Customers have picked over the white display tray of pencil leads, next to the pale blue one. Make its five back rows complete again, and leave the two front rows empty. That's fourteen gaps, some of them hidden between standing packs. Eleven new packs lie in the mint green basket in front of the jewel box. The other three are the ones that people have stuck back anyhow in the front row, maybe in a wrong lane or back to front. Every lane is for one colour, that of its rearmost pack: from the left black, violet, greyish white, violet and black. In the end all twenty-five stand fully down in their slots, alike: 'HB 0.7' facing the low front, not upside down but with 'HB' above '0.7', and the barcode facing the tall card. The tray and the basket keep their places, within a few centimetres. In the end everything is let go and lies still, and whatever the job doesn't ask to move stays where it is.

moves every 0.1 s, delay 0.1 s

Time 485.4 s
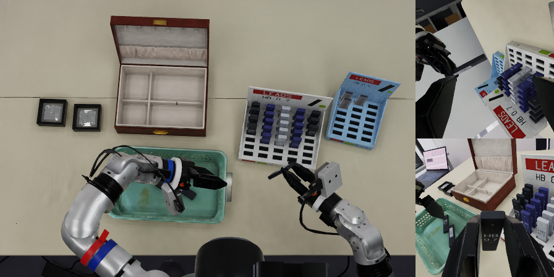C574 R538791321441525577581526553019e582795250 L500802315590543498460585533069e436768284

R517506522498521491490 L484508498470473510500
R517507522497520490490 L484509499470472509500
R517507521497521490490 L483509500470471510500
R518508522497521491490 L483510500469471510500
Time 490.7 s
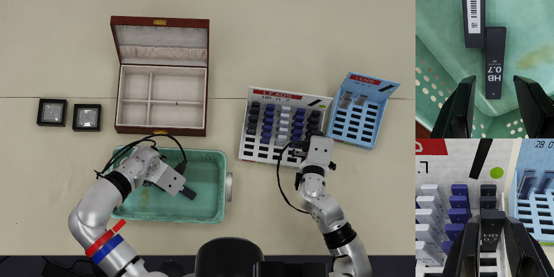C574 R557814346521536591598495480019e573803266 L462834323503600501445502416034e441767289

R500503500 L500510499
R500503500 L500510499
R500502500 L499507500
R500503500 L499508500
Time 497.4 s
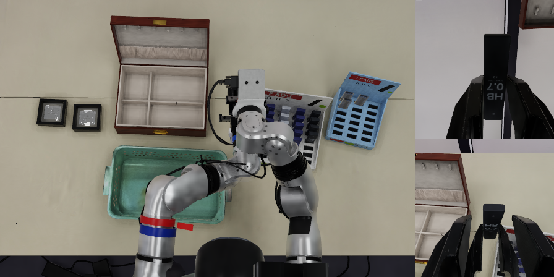C574 R513773362500555583600499501038e541769298 L514782360498507600400495498019e479761299

R500508509
R501504504
R500501501500500500471
R499500501501500500471
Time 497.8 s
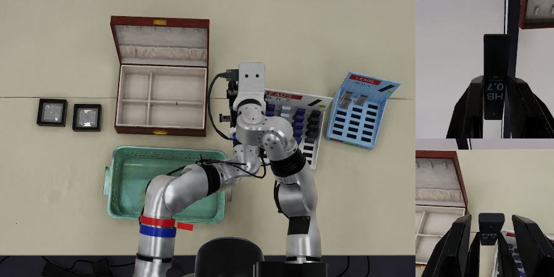C574 R513775364500557582600499500025e540767298 L514782360498507600400496498019e479761299

R500500501501500500484
R500500501500501500490
R500500500500501500490
R501501500500501500490
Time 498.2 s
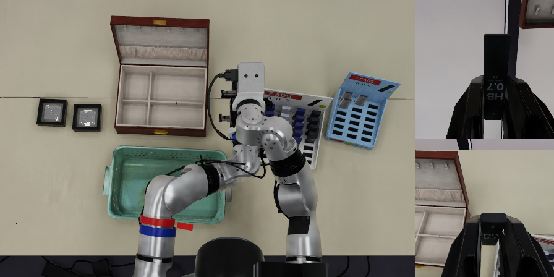C574 R513775364500557582600499501019e540767298 L514782361498507600400496499019e479761299

hold
hold
hold
hold
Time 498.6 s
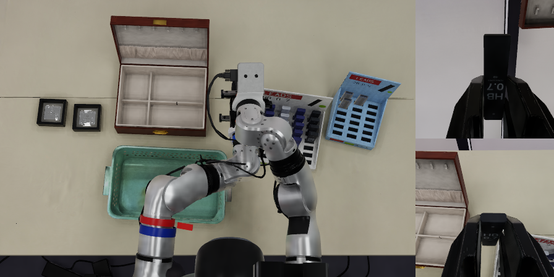C574 R513775364500557583600499500019e540767298 L514782361498507600400496499019e479761299

L501500500500500500540
L501500500500500500540
L501500500500500500540
L500500500500500500520
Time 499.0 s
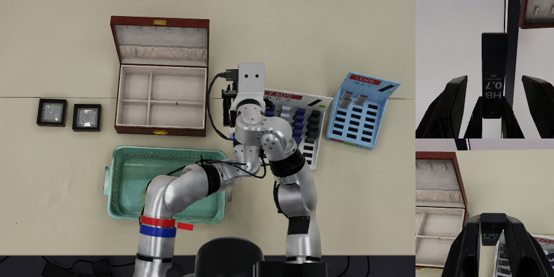C574 R513775364501557582600499499019e540768298 L514782360498507600400496498063e479761299

L500500500500500500507
hold
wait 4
L499500487499499499500
L498501474498498498500
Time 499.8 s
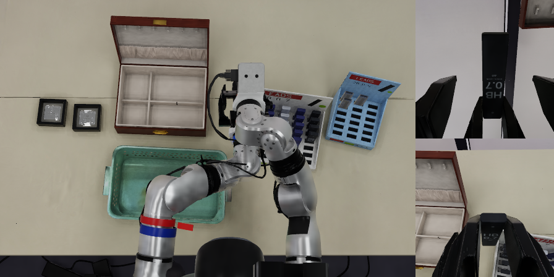C574 R513775364501557582600499499019e540767298 L514781360497507600400495497069e479761299

R502495508504500498490 L486511471492491490500
R504492516508501496490 L472521476487484483500
R512482516518505491490 L462528479482478477500
R517475511526507487490 L460532479480476475500
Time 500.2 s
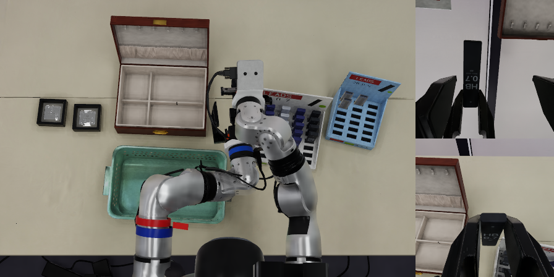C574 R514773368503550587600495499019e541768298 L506786351483521596402510480069e475760299

R518465507533506484490 L464531475478476474500
R518460505536506483490 L467529472477477474500e484495498
R518458504537506483490 L472526467476478474500e483491496
R516459503538506483490 L474525464475478475500
